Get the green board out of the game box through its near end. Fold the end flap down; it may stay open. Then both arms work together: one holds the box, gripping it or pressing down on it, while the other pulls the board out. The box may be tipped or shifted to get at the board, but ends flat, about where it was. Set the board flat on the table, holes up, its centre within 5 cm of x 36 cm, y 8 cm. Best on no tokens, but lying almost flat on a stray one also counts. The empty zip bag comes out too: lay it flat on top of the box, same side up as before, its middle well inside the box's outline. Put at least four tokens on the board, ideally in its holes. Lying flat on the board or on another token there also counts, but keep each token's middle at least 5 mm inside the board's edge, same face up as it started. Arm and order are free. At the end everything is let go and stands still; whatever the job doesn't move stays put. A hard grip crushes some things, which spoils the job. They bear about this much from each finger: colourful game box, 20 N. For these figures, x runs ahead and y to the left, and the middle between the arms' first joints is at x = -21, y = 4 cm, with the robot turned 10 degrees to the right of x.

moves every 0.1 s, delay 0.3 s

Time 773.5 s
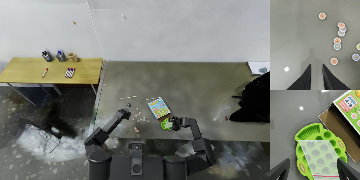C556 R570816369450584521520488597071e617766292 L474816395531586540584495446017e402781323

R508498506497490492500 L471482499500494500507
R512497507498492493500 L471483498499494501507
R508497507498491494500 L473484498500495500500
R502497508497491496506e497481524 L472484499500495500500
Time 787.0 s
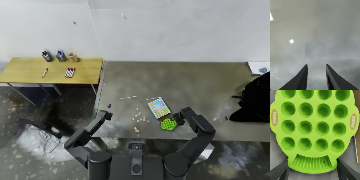C556 R584830378468594491472500596069e610735329 L429814388508596527595500470028e376761314

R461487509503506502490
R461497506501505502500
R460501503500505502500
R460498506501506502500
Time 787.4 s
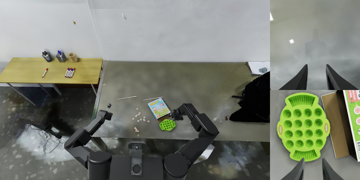C556 R576814381467594495482499598027e613731327 L429814388508596527595500470028e376761314

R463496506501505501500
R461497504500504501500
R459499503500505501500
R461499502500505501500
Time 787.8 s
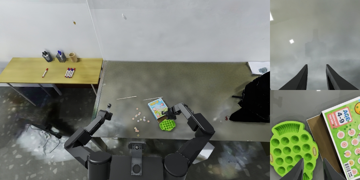C556 R563815384467594498492499600029e610735329 L429814388508596527595500470028e376761314

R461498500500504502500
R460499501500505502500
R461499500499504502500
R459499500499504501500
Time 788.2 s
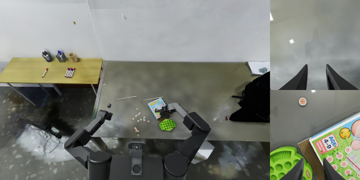C556 R548814389467594503504498600029e605737334 L429814388508596527595500470028e376761314

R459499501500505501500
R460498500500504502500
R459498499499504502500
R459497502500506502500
